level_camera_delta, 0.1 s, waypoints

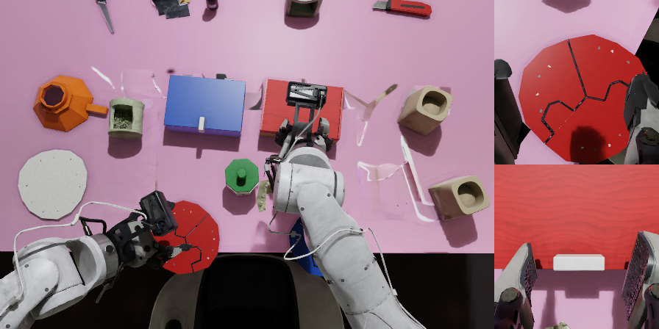R 114 848 229, 8 76 64, 99 0 -13, 64. L -134 822 22, 65 69 32, 48 -5 -88, 70. Camera 925, 0 98 17, 100 0 0

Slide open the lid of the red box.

R500506498499500500493 L500501501500500500499
